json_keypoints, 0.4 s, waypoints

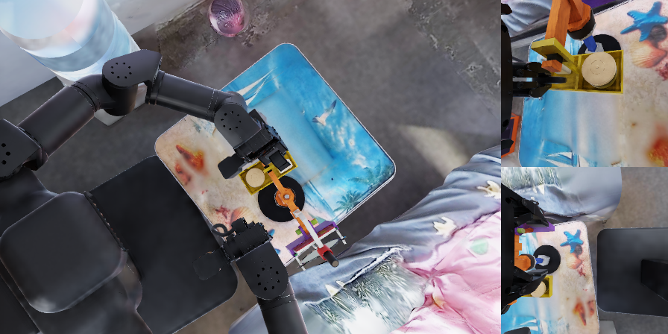R 284 -178 277, 2 0 -100, 14 99 0, 71. L 503 -43 157, 26 -22 -94, 12 97 -19, 12. Camera 313 -153 1497, 7 9 -99, 78 -62 0
{"right": {"points": [281.3, -178.2, 397.4, 277.6, -223.3, 277.3, 290.2, -132.9, 277.6]}, "left": {"points": [471.4, -17.2, 269.6, 504.8, -28.0, 153.8, 500.9, -58.8, 159.9]}}

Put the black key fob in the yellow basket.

{"right": {"points": [280.5, -178.4, 397.4, 278.2, -224.1, 277.3, 290.1, -133.2, 277.5]}, "left": {"points": [468.9, -17.5, 259.8, 501.3, -34.0, 144.9, 498.8, -53.5, 148.8]}}
